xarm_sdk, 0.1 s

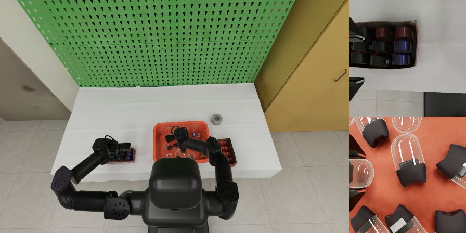R 497 -67 37, 3 -19 -98, 99 13 1, 40. L 353 430 162, 0 0 -100, -100 -3 0, 53. Camera -89 -21 1403, 53 3 -85, 1 -100 -2
right.set_servo_cartesian([497.1, -67.1, 36.9, 179.7, 11.3, 97.6])
right.set_gripper_position(326)
left.set_servo_cartesian([353.0, 429.7, 162.3, -179.7, 0.2, -88.2])
left.set_gripper_position(433)

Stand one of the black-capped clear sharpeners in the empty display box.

right.set_servo_cartesian([498.6, -62.4, 31.6, 179.7, 10.8, 94.6])
right.set_gripper_position(0)
left.set_servo_cartesian([353.2, 429.5, 167.3, -179.6, 0.1, -88.2])
left.set_gripper_position(443)
